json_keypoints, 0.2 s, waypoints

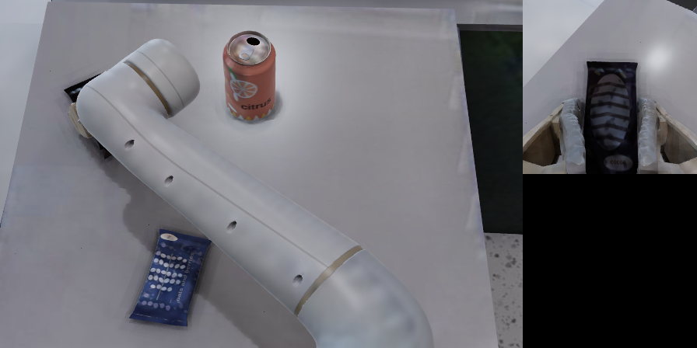R 794 250 16, 50 36 -79, 59 -80 0, 61. Camera 153 -10 926, 52 4 -85, 7 -100 0
{"arm": {"points": [734.4, 206.6, 110.8, 770.4, 282.7, 16.2, 818.2, 217.9, 16.6]}}

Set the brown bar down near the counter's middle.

{"arm": {"points": [731.8, 202.5, 137.5, 780.6, 262.5, 43.6, 804.0, 230.8, 43.8]}}
